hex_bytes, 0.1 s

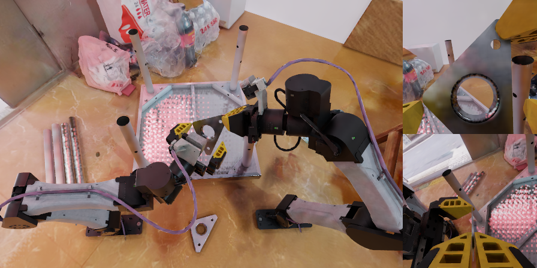R 64 446 309, -87 37 32, 46 42 79, 2. L 10 508 297, 54 -5 84, 84 7 -53, 94. Camera 900, 0 86 51, 100 0 0

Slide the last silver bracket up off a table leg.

800800800800800800FFF7FA801800800800800000
